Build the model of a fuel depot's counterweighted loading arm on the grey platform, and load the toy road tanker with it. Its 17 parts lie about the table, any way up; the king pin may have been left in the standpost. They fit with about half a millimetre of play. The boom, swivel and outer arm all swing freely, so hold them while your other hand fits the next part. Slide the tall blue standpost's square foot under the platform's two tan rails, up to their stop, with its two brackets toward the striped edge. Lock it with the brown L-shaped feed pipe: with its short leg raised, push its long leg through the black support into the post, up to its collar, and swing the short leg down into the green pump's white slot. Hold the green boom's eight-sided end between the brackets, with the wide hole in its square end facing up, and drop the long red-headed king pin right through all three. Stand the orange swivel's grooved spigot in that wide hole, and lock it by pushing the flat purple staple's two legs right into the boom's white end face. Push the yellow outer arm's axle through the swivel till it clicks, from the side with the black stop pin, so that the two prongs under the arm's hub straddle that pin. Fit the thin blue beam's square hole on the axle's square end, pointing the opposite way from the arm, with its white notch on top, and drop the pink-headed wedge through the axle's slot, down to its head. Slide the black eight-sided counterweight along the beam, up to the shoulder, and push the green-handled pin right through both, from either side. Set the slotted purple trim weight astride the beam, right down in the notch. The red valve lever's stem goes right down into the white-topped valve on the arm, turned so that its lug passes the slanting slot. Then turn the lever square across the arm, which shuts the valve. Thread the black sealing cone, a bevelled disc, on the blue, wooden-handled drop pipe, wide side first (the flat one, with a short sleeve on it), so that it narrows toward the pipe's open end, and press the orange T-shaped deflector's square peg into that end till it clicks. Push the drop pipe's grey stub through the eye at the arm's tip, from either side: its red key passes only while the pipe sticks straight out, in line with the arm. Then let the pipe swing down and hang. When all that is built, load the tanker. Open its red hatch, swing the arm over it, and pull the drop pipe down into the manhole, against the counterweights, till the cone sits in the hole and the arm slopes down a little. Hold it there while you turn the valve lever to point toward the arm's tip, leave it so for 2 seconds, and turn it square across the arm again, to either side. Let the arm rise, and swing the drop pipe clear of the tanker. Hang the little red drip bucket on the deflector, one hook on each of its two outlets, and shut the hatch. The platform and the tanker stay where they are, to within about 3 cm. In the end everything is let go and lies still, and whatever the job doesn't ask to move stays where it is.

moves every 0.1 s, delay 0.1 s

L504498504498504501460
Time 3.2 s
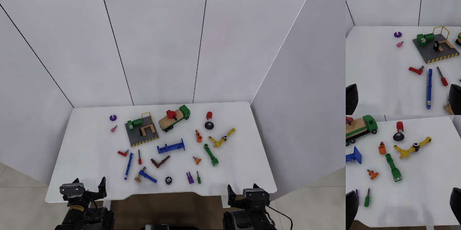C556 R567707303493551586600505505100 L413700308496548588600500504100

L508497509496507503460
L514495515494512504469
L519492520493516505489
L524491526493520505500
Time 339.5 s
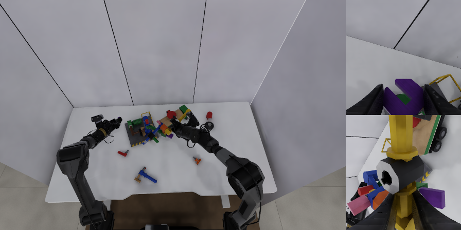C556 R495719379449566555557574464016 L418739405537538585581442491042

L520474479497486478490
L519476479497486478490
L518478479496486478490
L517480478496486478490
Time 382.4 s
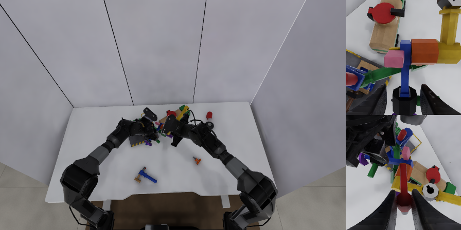C556 R495693364455573552539464585015 L473716375537583541571503429036

hold
hold
hold
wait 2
L504506503500500500488
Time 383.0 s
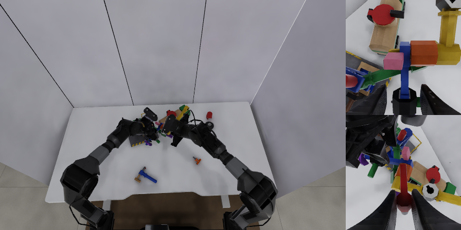C556 R495693364455573552539464585015 L473716375538583541570504429036

L506512506500500499488
L508514507500500499494
L507513506
L505511504
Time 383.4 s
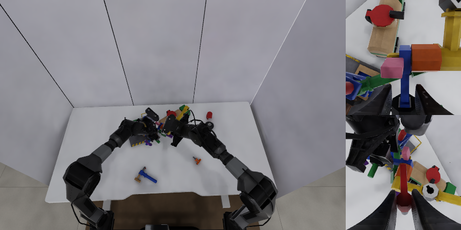C556 R495693364455573552539464585015 L475719377538583542570504429025

L504509503
L504508503
L504508502
L504508502
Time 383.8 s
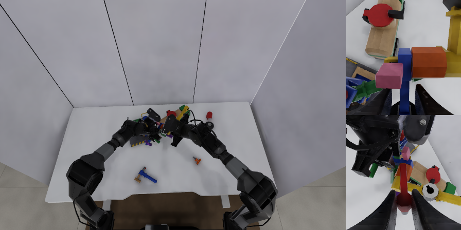C556 R495693364455573552539464585015 L476722378538583542570504429025

L503506502
L502504501
L501502500
L501500500499500499475
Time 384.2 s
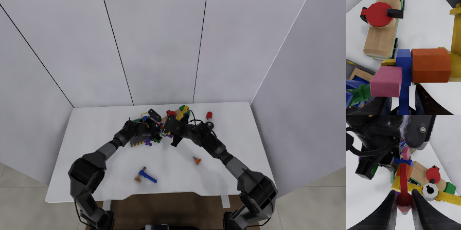C556 R495693364455573552539464585015 L477724379538583542570504429025

L501500500499500499475
L500500500499500500489
L500500499499500500491
L500500499499500500491
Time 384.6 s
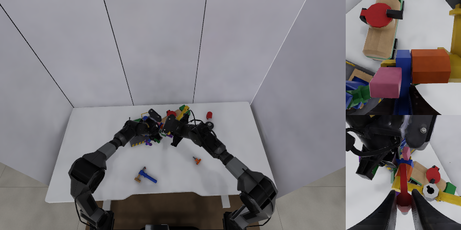C556 R495693364455573552539464585015 L477724379538583541570503429009

L500500499500500500491
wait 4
R508501497500502503490
R515502495500504506490
R525505491501507510490
R531504489502509513490
R536505487502511516490
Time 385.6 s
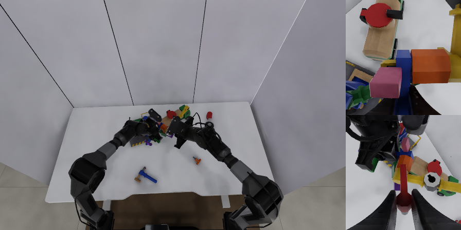C556 R501695362453571553546468583015 L477724379538583541570503429009

R539505487502512517490
R531503489502510514490
R531503489502510514490
R534504488502511514490
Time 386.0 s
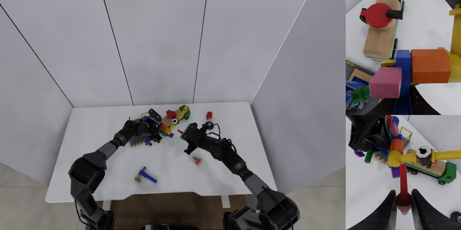C556 R513698358450563559560476576015 L477724379538583541570503429009

R529504490502509512490
R530505489502509512490
R532505488502510512490
R525504491502508509490
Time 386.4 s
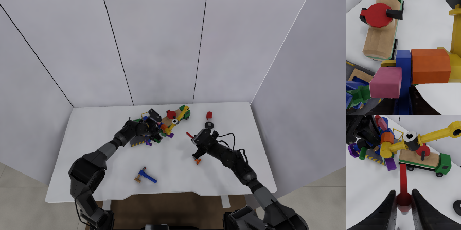C556 R522700354448555565571485569015 L477724379538583541570503429010

R522504491501507509490
R521505491501506508490
R521506490501506508490
R515505490500504507490
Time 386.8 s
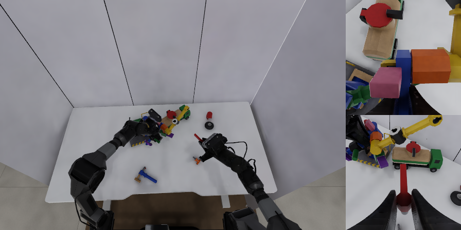C556 R531701351449548571579492561015 L477724379538583541570503429010

R511505490500503506490
R509505491499502505490
R508505491499501504490
R507504491499501504490
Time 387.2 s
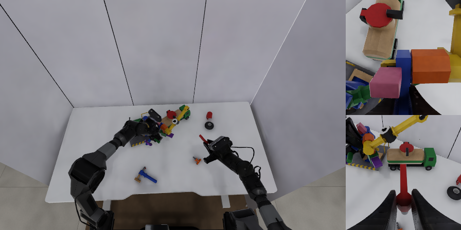C556 R536702350450545574582496557015 L477724379538583541570503429010

R506504491500501503490
R506505492500501503490
R506505492500501503490
R503504493
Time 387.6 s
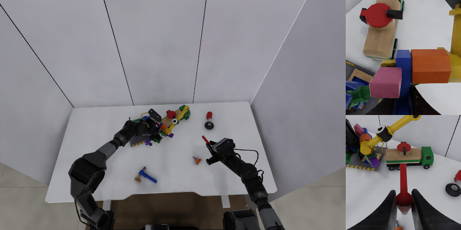C556 R538702349451543576584499555015 L477724379538583541570503429010

R500503494
R499503495
R498503495
R498503495
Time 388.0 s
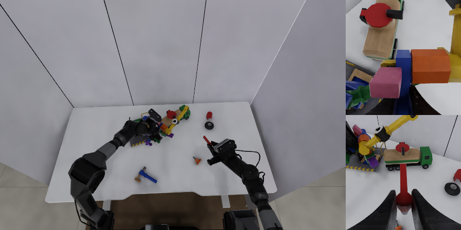C556 R539702349451542576584499554015 L477724379538583541570503429010

R498503494
R498503495
R499502497
hold
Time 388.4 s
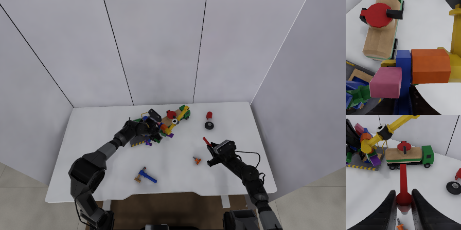C556 R539703347450542575583500555015 L477724379538583541570503429010

hold
hold
hold
R492499504499498497490 L498500500500503501491
R485499507498495494490 L496500500500507501491
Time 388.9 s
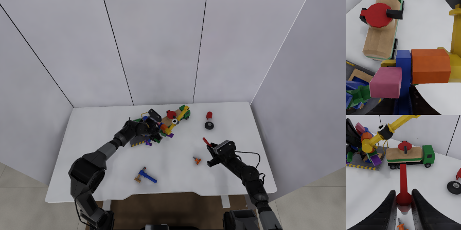C556 R538703347449543575583500556015 L477724379538583541570503428010

R474495513499494490490 L495500499499510502491
R468492519500493488490 L495500498499512502491
R477494516501496491490 L496500499499509501491
R476492517502496491490 L496500500499509501491
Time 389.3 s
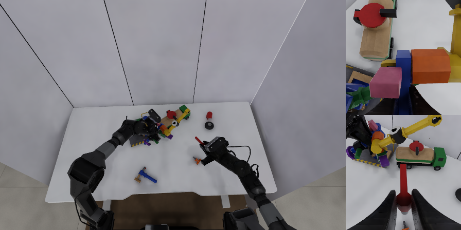C556 R529702349446549569577494564015 L476724378541583537562504422010

R471492518503495491490 L496500500499509501491
R475490516503496492490 L497500500499508501491
R472490517503495492490 L497500500499508501491
R467489517503493491490 L496500501499509501491
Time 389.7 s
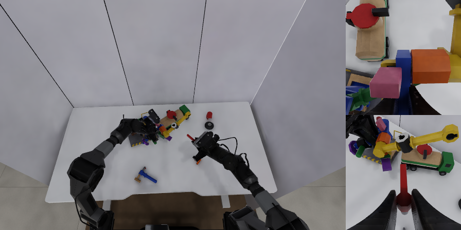C556 R520700353447555565571487570015 L476724377544584532554504416010

R468489517503493491490 L496500501499508501491
R466491516502492490490 L496500500499508501491
R463491516501492489490 L496500500499508501491
R460491517501492489490 L496500500499508501491
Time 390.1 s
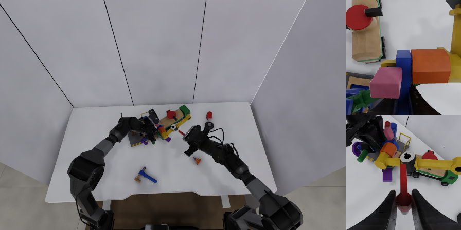C556 R509698358447560560562479576015 L475724377546584528546504411010

R462492517502492489490 L496500501499509501491
R466494516502493490490 L496500501499508500491
R471495514502494491490 L496500501499507500491
R476496511502495493490 L497499501500506500491
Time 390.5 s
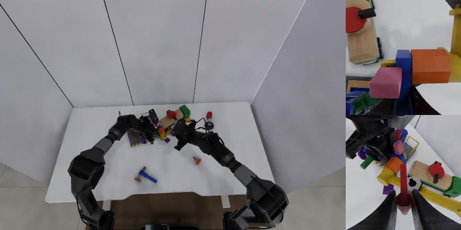C556 R498696363449566555552472581015 L474724377548585523538504408010

R484497508502497495490 L497499502500504500491
R486499508502497496490 L497499502500504500491
R487500508501497496490 L497499502499504500491
R487500509502497496490 L497499502499504501491
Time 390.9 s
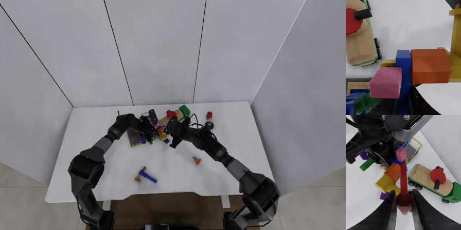C556 R494696365451569553547470583015 L474724376549585521533505406010

R487500508502497497490 L497499502499504500491
R488500508503497497490 L497499502500503500491
R488500507503497497490 L497499502500503500491
R488500507503497496490 L497499502500503500491
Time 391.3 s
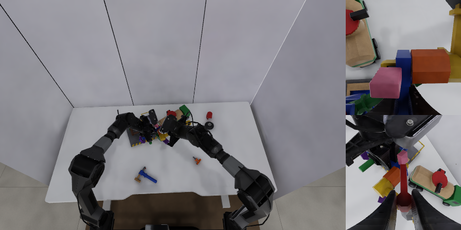C556 R491697366452571552544469584015 L474724376549585519530505405010

R490499506502497497490 L497500502
R493498505502498498490 L498499502
R495498504
R496497504
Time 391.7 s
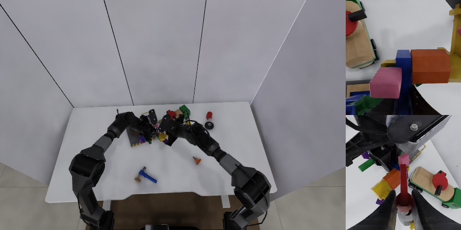C556 R490698367453572551542468585015 L474724376549585518528504404010

R496497504
R496497504
R496498503
R497499502
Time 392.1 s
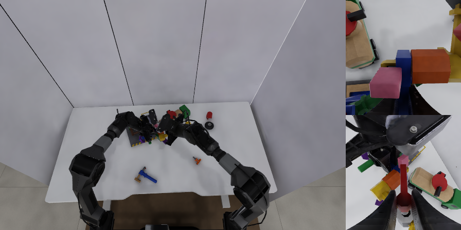C556 R489697368453572551541467585015 L474724376549585517527504404010

R498499502
R499498501
R499498501
R499498501
hold
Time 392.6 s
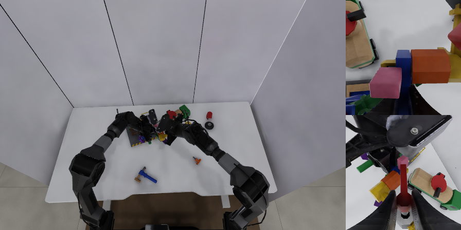C556 R489697368453572551541466585015 L474724376549585517527504404010

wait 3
R502502501
R504505501
R505507502501500500490
R505507500
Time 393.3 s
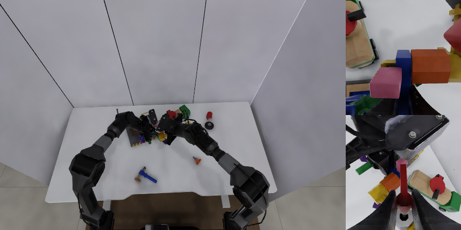C556 R489697368452571552540465585015 L473724376549585517527504404010

R505505500
R505502499
R505502499
R505502499
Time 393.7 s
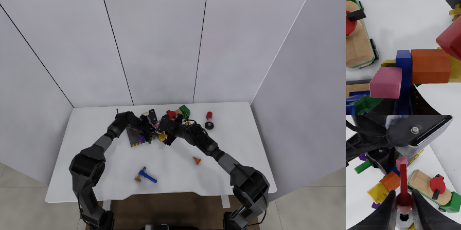C556 R489698369452570552540464584015 L473724376549585517527504404010

R504502499
R503500499
R502499499
hold
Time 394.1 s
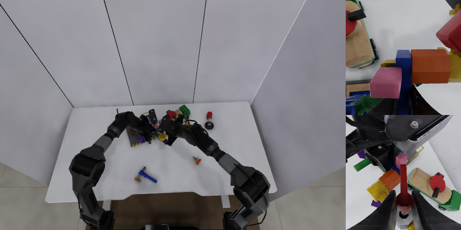C556 R490699368453571552540464584015 L473724376549585517527504404010

hold
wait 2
R499501499
R499502498
R500502499
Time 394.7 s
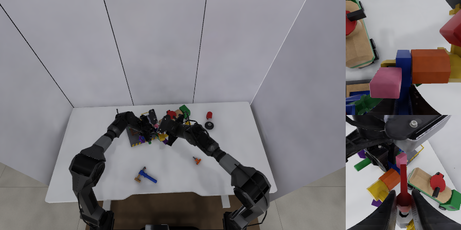C556 R490699368452571552540465584015 L473724376549585517527504404010

R501502500
R501503501
R502503501
R502504502
